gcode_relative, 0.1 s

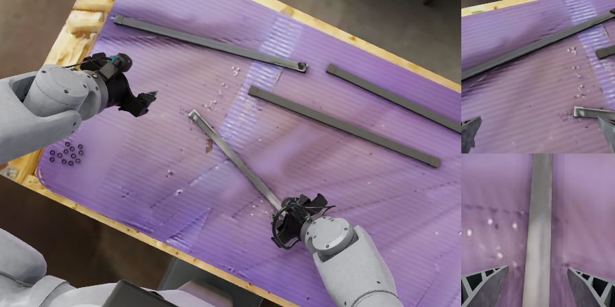R 276 -61 20, 20 49 -85, 93 -37 0, 41. L 351 303 236, 54 -14 -83, -26 -96 -1, 83. Camera 130 -3 1247, 17 8 -98, 43 -90 0

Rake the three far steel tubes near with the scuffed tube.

T1 G91 G1 X0.0 Y0.1 Z-0.5 A0.0 B0.0 C0.0 S0.0
